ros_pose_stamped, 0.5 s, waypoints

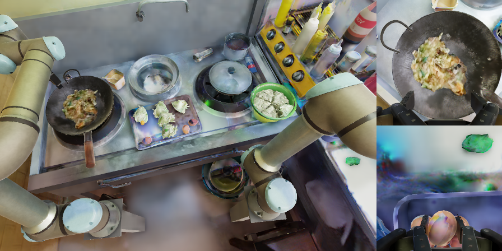R 294 -887 174, 1 0 -100, -5 100 0, 43. L 577 549 291, 0 -1 -100, -64 -77 0, 87. Camera -105 -26 1051, 47 -3 -88, -9 -100 -2
right_pose: {position: {x: 0.2936, y: -0.8875, z: 0.1738}, orientation: {x: -0.026, y: 1.000, z: -0.001, w: 0.003}}
right_gripper: {position: 0.0434}
left_pose: {position: {x: 0.5769, y: 0.5491, z: 0.2913}, orientation: {x: 0.941, y: -0.338, z: 0.002, w: 0.002}}
left_gripper: {position: 0.0868}

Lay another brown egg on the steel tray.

right_pose: {position: {x: 0.3326, y: -0.6990, z: 0.1881}, orientation: {x: -0.094, y: 0.996, z: -0.001, w: 0.003}}
right_gripper: {position: 0.0032}
left_pose: {position: {x: 0.5769, y: 0.5490, z: 0.2911}, orientation: {x: 0.941, y: -0.337, z: 0.001, w: 0.002}}
left_gripper: {position: 0.0874}
